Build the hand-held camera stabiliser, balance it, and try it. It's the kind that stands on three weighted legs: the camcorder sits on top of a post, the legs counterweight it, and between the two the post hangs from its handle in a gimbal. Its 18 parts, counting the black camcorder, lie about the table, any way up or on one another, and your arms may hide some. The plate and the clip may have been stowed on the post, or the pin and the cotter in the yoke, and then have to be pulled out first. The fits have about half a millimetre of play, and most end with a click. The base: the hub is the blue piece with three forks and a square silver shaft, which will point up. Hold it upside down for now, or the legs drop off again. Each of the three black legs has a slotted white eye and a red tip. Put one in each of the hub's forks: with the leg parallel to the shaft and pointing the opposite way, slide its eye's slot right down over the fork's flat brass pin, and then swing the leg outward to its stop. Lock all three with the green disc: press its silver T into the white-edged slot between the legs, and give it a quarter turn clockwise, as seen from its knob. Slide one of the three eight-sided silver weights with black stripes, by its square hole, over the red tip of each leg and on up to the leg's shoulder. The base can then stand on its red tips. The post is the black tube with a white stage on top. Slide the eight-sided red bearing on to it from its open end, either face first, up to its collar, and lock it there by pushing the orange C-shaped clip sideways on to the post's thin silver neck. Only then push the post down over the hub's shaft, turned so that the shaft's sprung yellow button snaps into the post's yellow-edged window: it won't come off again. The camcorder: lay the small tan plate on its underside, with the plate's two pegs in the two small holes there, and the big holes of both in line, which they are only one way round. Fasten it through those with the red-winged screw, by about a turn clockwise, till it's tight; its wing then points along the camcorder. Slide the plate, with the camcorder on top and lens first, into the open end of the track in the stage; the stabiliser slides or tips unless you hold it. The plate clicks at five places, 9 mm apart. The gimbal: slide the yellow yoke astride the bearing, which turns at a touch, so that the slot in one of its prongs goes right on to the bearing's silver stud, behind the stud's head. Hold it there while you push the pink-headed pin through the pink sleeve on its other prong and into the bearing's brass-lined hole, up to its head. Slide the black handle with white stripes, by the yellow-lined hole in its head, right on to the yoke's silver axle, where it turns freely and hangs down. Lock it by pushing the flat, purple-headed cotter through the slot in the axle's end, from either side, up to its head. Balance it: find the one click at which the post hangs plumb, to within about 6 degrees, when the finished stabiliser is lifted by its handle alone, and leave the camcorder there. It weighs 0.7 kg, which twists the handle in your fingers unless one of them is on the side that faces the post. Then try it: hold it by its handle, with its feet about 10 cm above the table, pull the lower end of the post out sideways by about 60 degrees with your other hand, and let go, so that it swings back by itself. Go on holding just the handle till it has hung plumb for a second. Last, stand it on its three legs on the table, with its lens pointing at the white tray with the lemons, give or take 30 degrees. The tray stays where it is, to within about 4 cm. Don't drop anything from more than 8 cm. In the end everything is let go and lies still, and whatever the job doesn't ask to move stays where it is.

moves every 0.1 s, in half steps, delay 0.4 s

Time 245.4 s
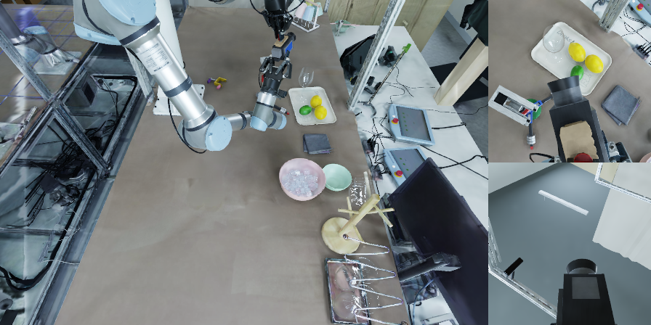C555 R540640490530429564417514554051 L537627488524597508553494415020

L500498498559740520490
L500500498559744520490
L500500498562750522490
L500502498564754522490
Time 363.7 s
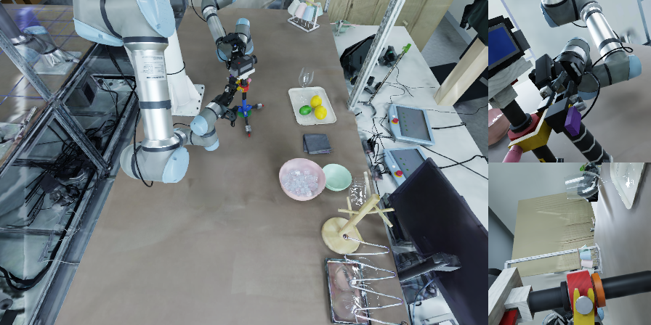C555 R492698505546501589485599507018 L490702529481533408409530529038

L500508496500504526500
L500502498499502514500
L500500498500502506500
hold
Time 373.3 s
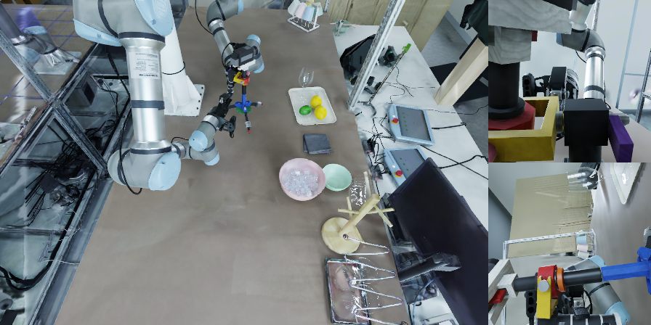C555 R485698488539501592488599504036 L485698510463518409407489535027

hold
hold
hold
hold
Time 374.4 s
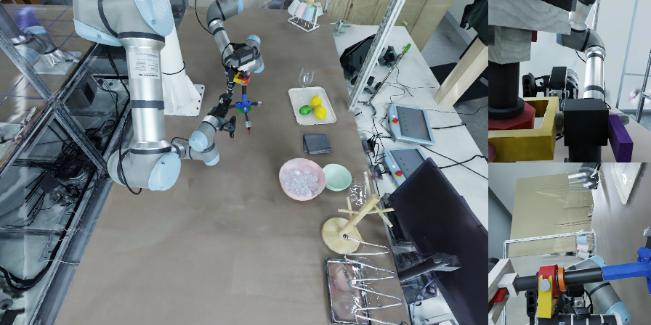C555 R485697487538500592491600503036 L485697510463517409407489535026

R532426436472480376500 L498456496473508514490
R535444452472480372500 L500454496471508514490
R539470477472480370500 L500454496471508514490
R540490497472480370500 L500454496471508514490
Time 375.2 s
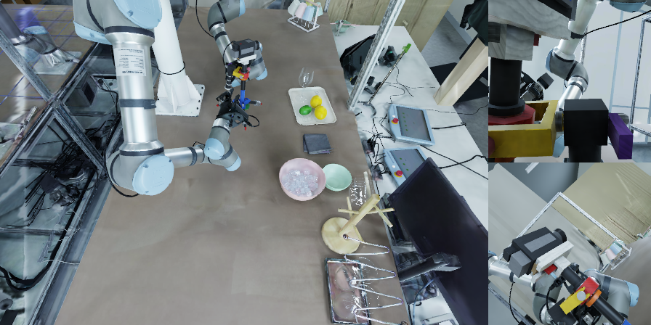C555 R493679473520492598573568491036 L484688508457494410411488543026

R530550554483488425500 L498474498483504509490
R519536539489492451500 L498482500488502507490
R511520521494496474500 L500490500494502502490
R507512512497498488500 L500496500
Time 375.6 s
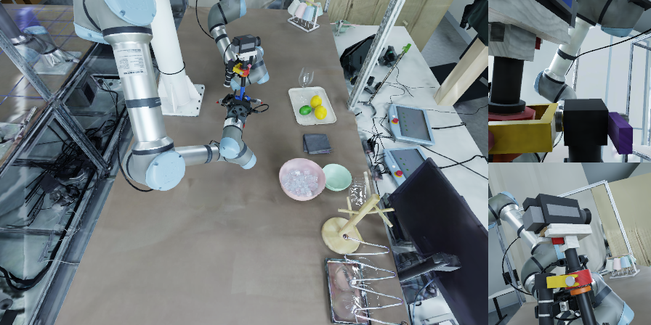C555 R497683477510496599596527492036 L484683508455483412412489547026

R504506506
R504504502
hold
hold
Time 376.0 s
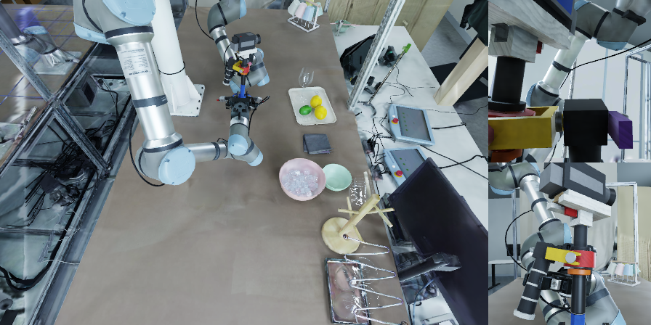C555 R499688483505499600600501495036 L483681508455476414413489549026

hold
hold
hold
hold
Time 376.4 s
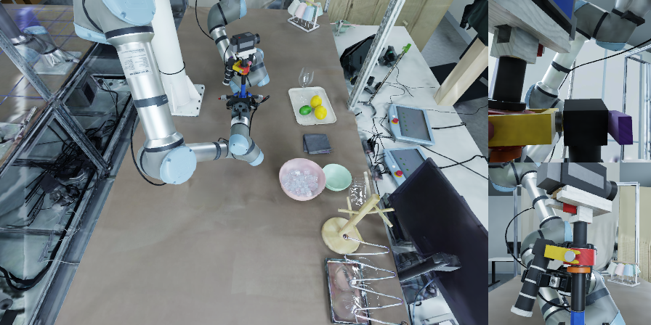C555 R500688483504499600600500496036 L483681508454476414414489549026

hold
hold
hold
hold
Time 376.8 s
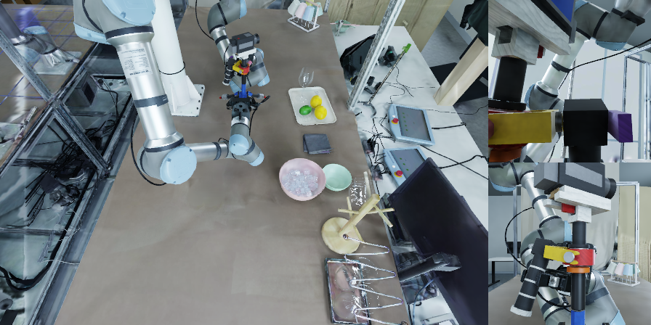C555 R500688483504499600600501496036 L483681508454477414414489549026

hold
hold
hold
hold
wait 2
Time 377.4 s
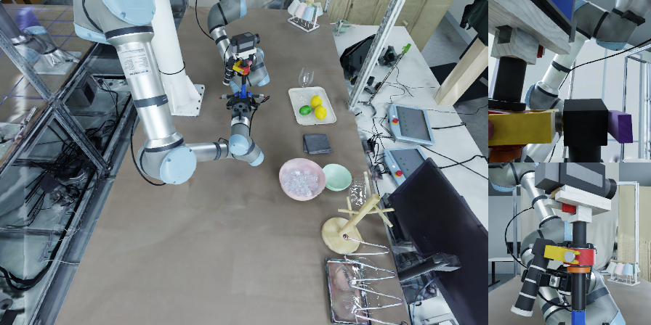C555 R500688483505499600600501495036 L483680508454477414414489549026

hold
hold
hold
R501500520496500500500
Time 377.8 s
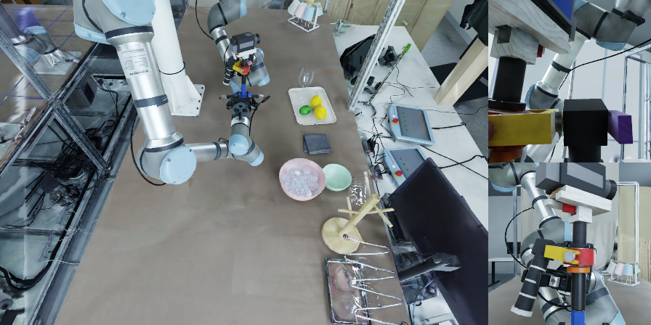C555 R500688483505499600600501495036 L483681508454477414414489549026

R501500540492500503500
R502502570488500503500
R502502594484500505500
R503502602486500505500
R501502602486500505500
R502502590490500505500
R501504578494500502500
R500504564
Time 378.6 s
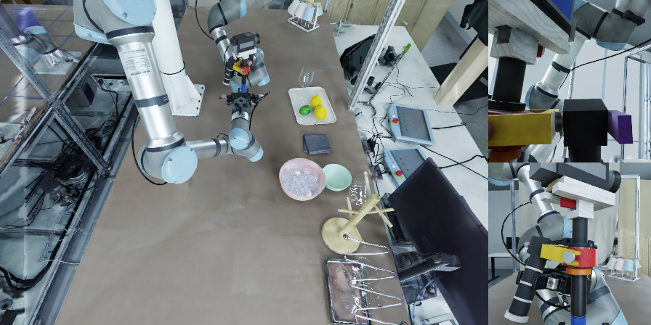C555 R501688491505504600600502495036 L483681508454477414414489549026

R501504554
R500502538
R500502524
R501502514
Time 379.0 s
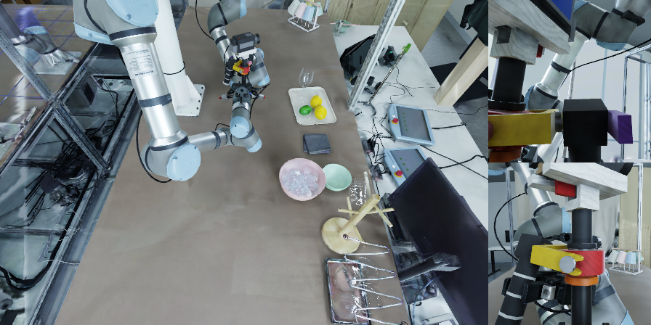C555 R501689502505508600600503495036 L483681508454477414414489549026

R500502506
hold
hold
hold
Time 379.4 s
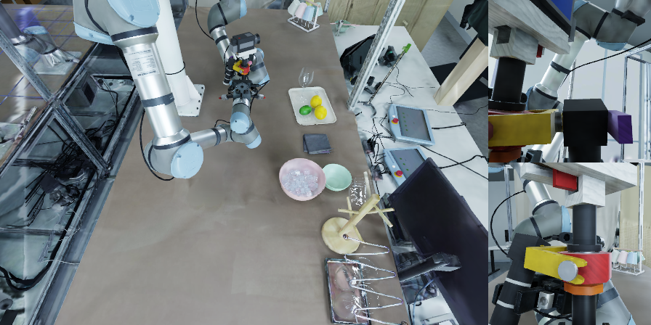C555 R501689506505508600600503495036 L483681508454477414414489549026

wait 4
R500500500500500500464
R500498500500500500464
R500498500500500500464
hold
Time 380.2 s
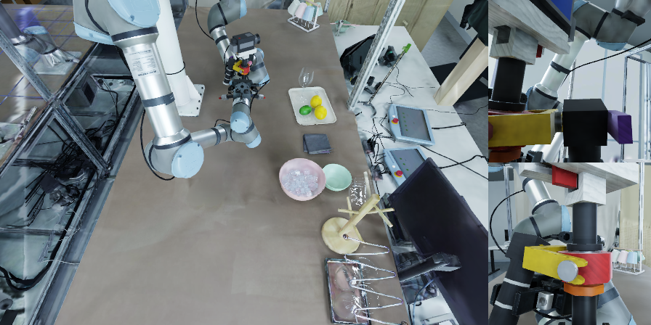C555 R501689506505508600600503495036 L483681508454477414414489549026

R500500500500500500476
R500498500500500500478
R500498500500500500478
R500498500500500500478
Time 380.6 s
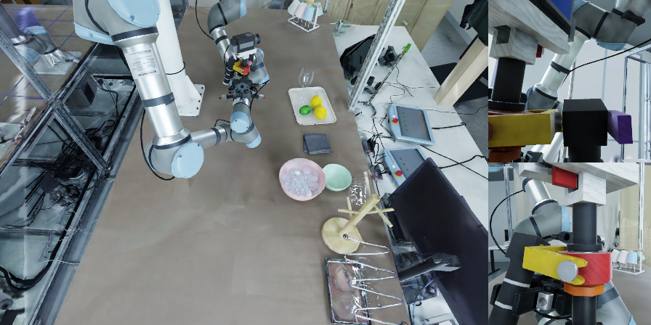C555 R501689506505509600600503495022 L483681508454477414414489549026

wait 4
R498500494490500505490
R495500488479500509490
R491498481463502516490
R488496475451502523490
R486494469444502526490
R484490465438502530490
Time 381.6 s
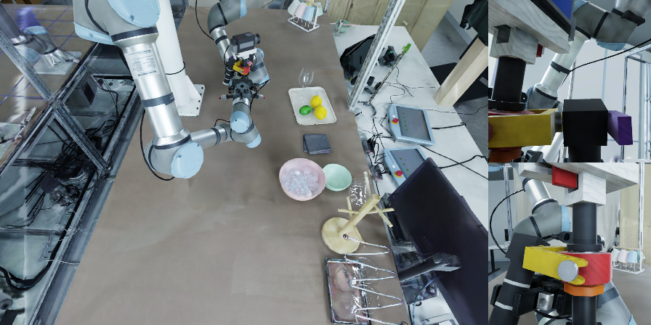C555 R501689506505511599600504495022 L483681508454477414414489549027

R484488463434502530490
R484484463432502530490
R484480463430502531490
R484478463430502531490
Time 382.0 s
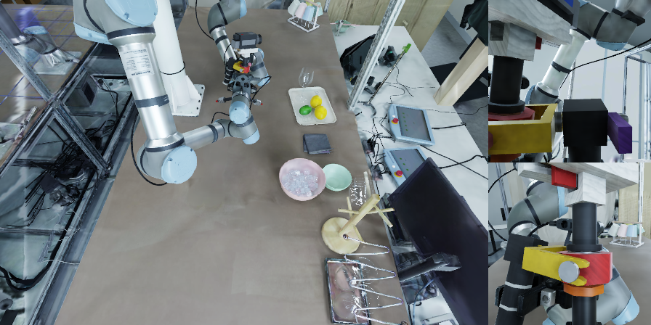C555 R499689503503531595599512493022 L483681508454477414414489549027

R484474465432502530490
R484472467434502528490
R486474471442500526490
R486476475447500523490
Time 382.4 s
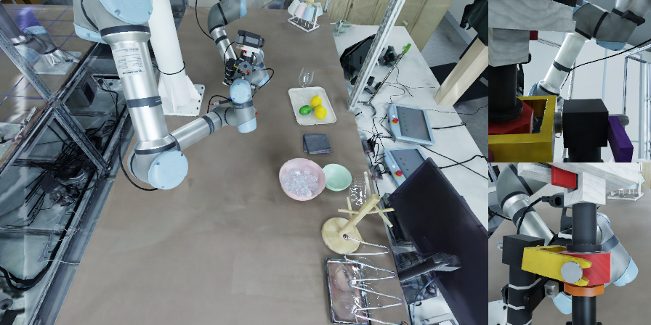C555 R498687499498557582597521487022 L483681508454477414414489549027

R491482481463500516490
R491486489477500512490
R494492494488500507490
R496496496494500502490
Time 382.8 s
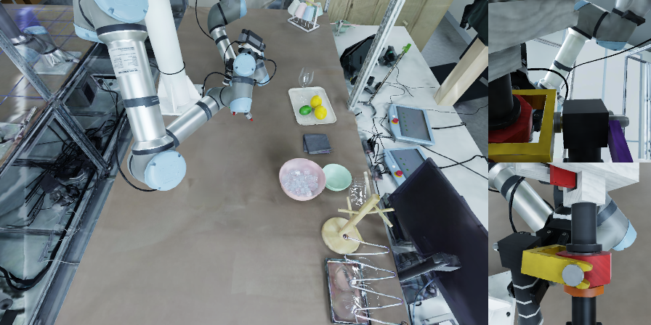C555 R496684496491577564594527480022 L483681508454477414414489549027

hold
hold
hold
hold
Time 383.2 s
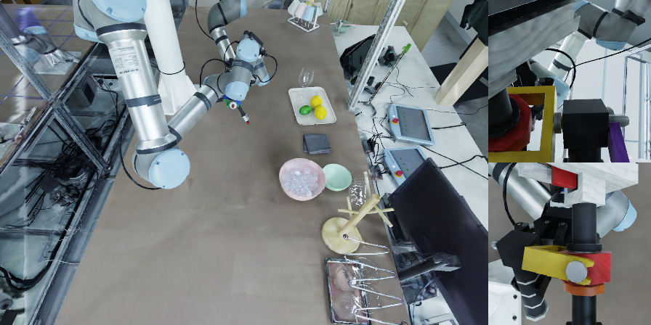C555 R496682494488582556593530477022 L483681508454477414414489549027

hold
hold
hold
hold
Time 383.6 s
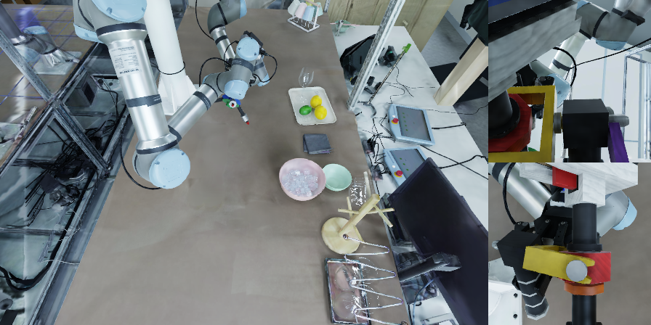C555 R495682494488582556593529477022 L483681508454477414414489549027

hold
R499494492500500500528
R501486482500500500528
R497468446500500500528
R494452412500500500528
R492438378500500500523
R489430356500500500506
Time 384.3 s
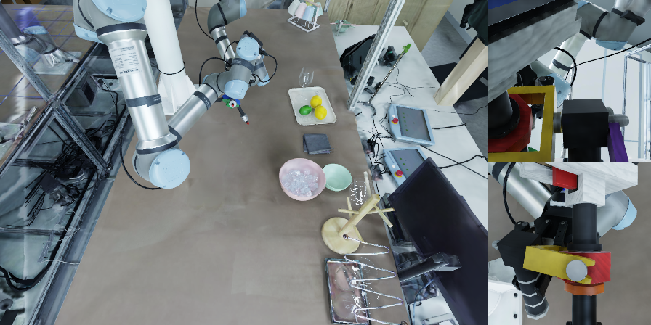C555 R495682494488582556593529477022 L483681508454477414414489549027

R489444384
R491460418
R495476454
R496488476
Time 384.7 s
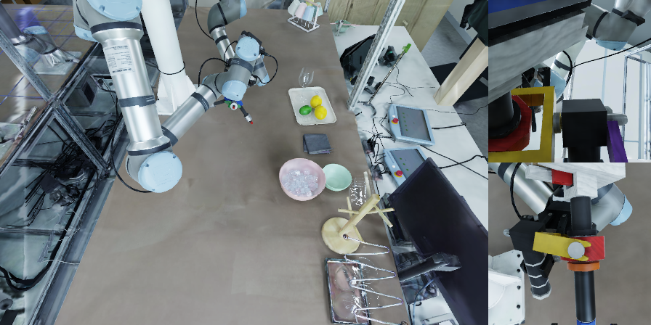C555 R495676483488582556593529477050 L483681508454477414414489549027

R499494488
R500498494
hold
hold
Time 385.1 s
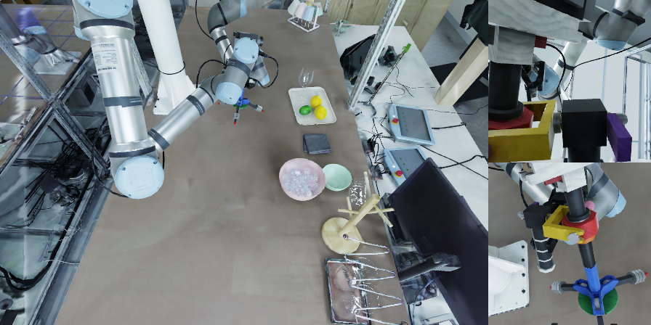C555 R494671473488582556593529477050 L483681508454477414414489549027

hold
hold
hold
hold
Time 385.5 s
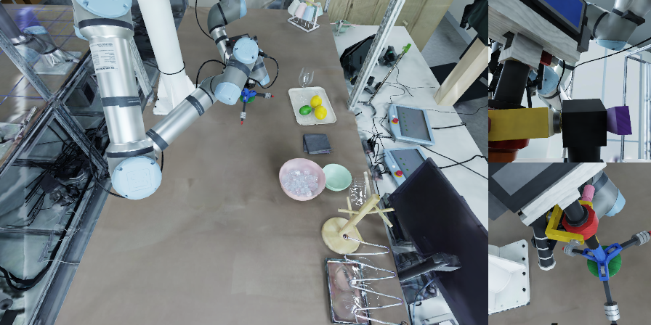C555 R494671472488582556593529477050 L483681508454477414414489549027

hold
hold
hold
hold
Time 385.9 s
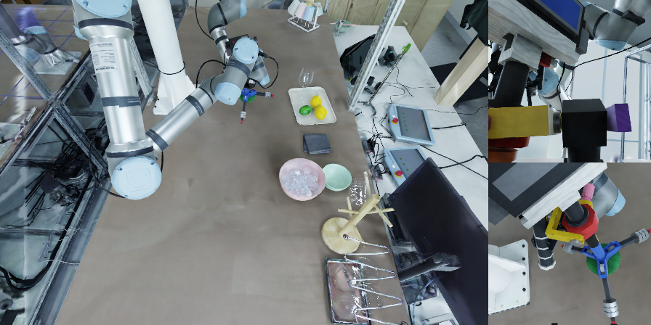C555 R494671472488582556593529477050 L483681508454477414414489549027

hold
hold
hold
hold
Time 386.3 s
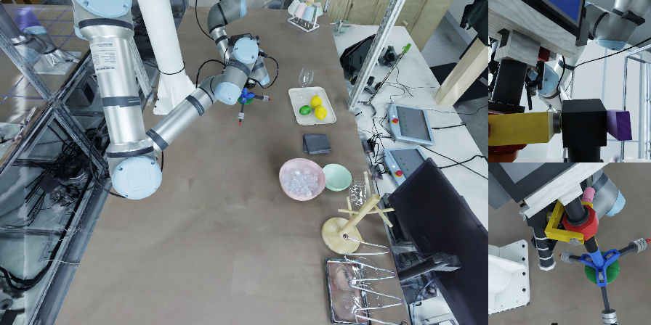C555 R494671472488582556593529477050 L483681508454477414414489549027

hold
hold
hold
hold
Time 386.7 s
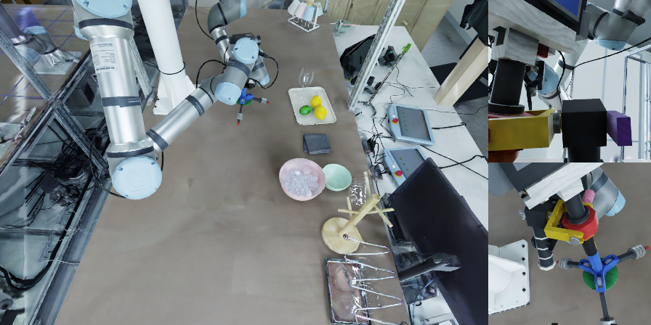C555 R494671472488582556593529477050 L483681508454477414414489549027

hold
hold
hold
hold
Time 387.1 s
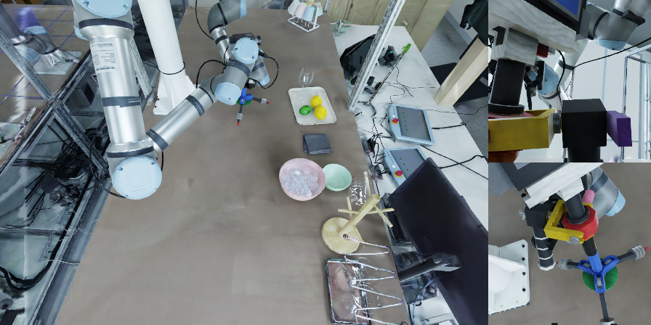C555 R494671472488582556593529477050 L483681508454477414414489549027

hold
hold
hold
hold
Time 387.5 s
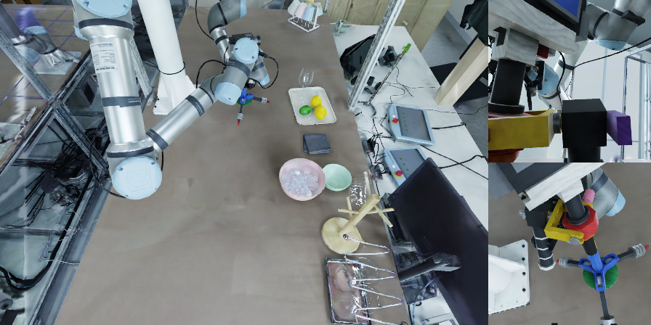C555 R494671472488582556593529477050 L483681508454477414414489549027

hold
hold
hold
hold
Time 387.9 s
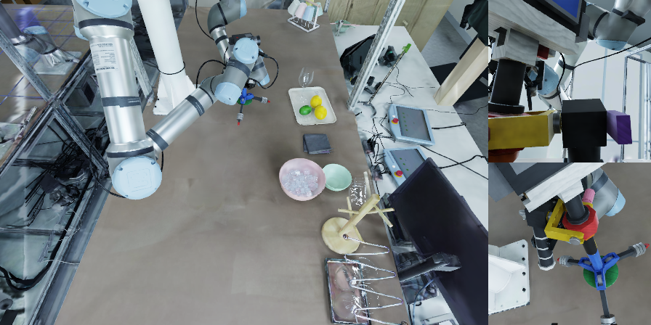C555 R494671472488582556593529477050 L483681508454477414414489549027

hold
hold
hold
hold
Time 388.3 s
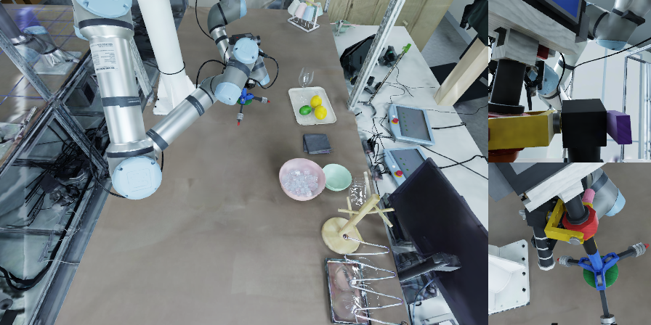C555 R494671472488582556593529477050 L483681508454477414414489549027

hold
hold
hold
hold
